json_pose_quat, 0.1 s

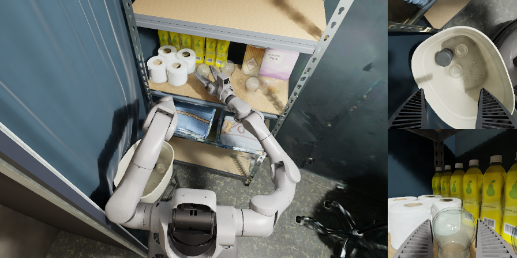R 762 -2 703, 83 56 -4, 56 -83 0, 85. L 480 279 370, -8 27 -96, -75 -66 -12, 105. Camera -182 -8 1538, 56 3 -83, 6 -100 1
{"right": {"position": [0.762, -0.002, 0.703], "rotation": [0.202, -0.690, -0.212, -0.662], "gripper": 0.085}, "left": {"position": [0.480, 0.279, 0.370], "rotation": [0.108, -0.905, 0.400, 0.094], "gripper": 0.105}}

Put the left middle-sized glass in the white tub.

{"right": {"gripper": 0.080}, "left": {"position": [0.482, 0.276, 0.396], "rotation": [0.118, -0.907, 0.392, 0.093], "gripper": 0.106}}
